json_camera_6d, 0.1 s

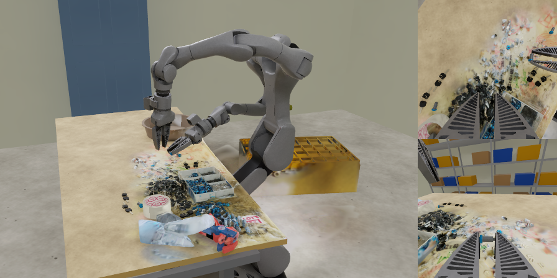R -180 57 1984, -74 55 -39, -58 -22 79, 32. L -206 27 1746, -8 88 47, 63 -32 70, 29. Camera 808, 0 -94 -34
{"right": {"position": [-0.180, 0.057, 1.984], "rotation": [-0.349, -0.806, -0.478, -0.580, -0.215, 0.786], "gripper": 0.032}, "left": {"position": [-0.206, 0.027, 1.746], "rotation": [-0.768, -0.359, 0.530, 0.635, -0.320, 0.703], "gripper": 0.029}}

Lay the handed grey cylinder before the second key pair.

{"right": {"position": [-0.208, 0.057, 1.870], "rotation": [-0.152, -0.852, -0.501, -0.686, -0.274, 0.675], "gripper": 0.026}, "left": {"position": [-0.206, 0.028, 1.746], "rotation": [-0.768, -0.359, 0.530, 0.635, -0.319, 0.703], "gripper": 0.030}}
